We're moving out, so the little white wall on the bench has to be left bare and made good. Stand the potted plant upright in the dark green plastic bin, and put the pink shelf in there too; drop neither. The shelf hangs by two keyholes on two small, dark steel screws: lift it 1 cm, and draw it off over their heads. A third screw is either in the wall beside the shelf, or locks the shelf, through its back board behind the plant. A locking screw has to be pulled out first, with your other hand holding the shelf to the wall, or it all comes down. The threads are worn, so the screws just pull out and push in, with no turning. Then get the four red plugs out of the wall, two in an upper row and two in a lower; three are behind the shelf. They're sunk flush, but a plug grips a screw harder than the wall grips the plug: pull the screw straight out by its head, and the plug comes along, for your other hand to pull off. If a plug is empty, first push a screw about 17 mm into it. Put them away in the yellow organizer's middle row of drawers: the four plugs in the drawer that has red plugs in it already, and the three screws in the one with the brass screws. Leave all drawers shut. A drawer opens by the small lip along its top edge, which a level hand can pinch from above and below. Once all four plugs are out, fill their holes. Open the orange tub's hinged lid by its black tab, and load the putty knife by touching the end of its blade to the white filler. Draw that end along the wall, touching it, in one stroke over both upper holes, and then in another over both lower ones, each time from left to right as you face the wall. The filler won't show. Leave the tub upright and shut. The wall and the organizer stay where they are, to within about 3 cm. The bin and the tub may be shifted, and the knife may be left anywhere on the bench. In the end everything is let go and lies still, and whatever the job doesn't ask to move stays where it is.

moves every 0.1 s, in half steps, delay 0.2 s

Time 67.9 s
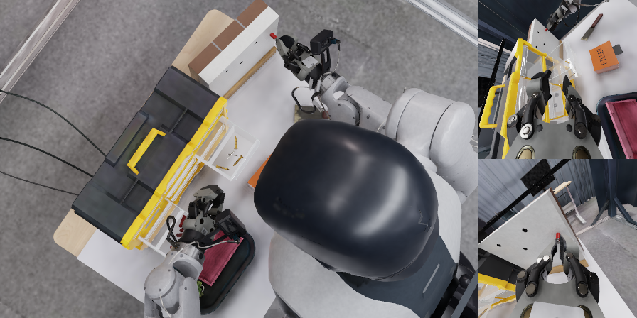C581 R523856384428499569560550563004e615812293 L487835288536536586554567450020e475786159

R480460392493464481497
R471448385495460481497
R472450387495460481497e556442483
R471452385493460481497e548446490
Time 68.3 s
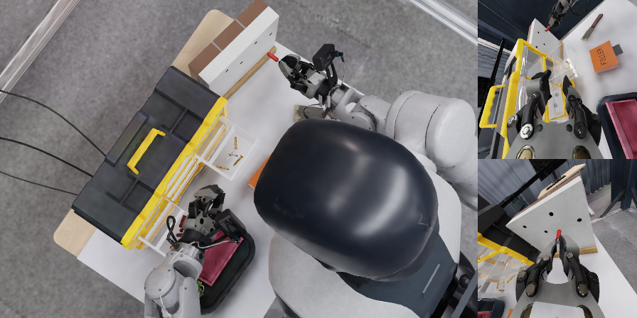C581 R522850367417508555552547571004e626804288 L487835288536536586554567450020e475786159

R470448387495460481497
R467454384497458482497
R463460386500456483497
R456474384503452484497
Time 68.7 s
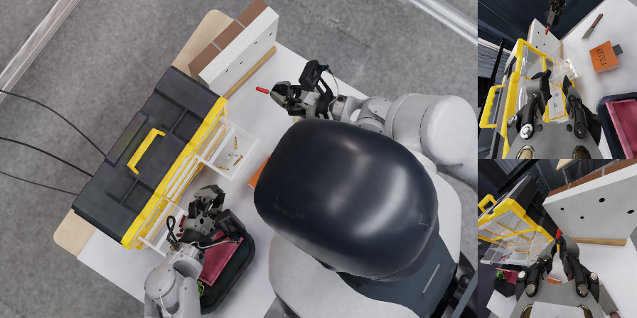C581 R516841344407523529536543582004e635794288 L487835288536536586554567450020e475786159

R450480386506448487497
R446484386507446489497
R442484387509446490497e466550558
R447486398510452492497e455554549
